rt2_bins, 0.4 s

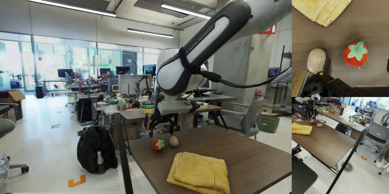R 739 247 76, 15 -3 -99, 7 100 -2, 89. Camera 246 542 332, 90 -40 -16, -41 -91 2

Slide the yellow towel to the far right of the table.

0 94 118 127 127 135 166 0
